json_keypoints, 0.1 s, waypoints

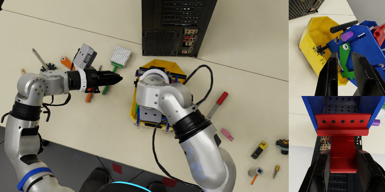R 368 22 258, 58 1 -82, -13 99 -8, 32. L 354 132 195, 49 -78 -39, -44 -60 66, 18. Camera 81 -28 942, 31 10 -95, 30 -96 0
{"right": {"points": [298.3, 20.4, 356.0, 370.8, -3.9, 259.9, 364.3, 47.4, 256.0]}, "left": {"points": [295.2, 226.3, 241.1, 345.4, 120.8, 207.5, 362.4, 144.0, 181.9]}}

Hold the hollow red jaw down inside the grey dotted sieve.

{"right": {"points": [299.6, 17.5, 354.0, 370.8, 7.1, 257.4, 368.5, 26.9, 255.6]}, "left": {"points": [295.9, 226.5, 241.9, 345.6, 121.0, 207.6, 362.4, 144.3, 182.0]}}
